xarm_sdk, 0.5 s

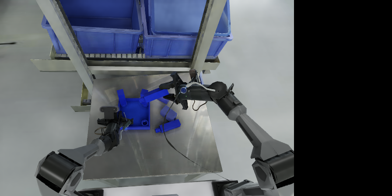R 378 -51 213, 42 73 -54, 48 32 82, 30. L 377 167 29, 80 -5 -59, 7 100 0, 6. Camera -7 32 849, 49 -1 -87, -6 -100 -2
right.set_servo_cartesian([377.6, -51.0, 213.4, 123.3, -12.7, 142.1])
right.set_gripper_position(302)
left.set_servo_cartesian([377.3, 167.4, 29.2, 180.0, 53.6, 176.1])
left.set_gripper_position(60)

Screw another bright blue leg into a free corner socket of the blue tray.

right.set_servo_cartesian([370.4, -32.6, 225.4, 123.0, 5.8, 158.0])
right.set_gripper_position(0)
left.set_servo_cartesian([376.1, 167.4, 26.2, 179.7, 53.8, 175.9])
left.set_gripper_position(0)
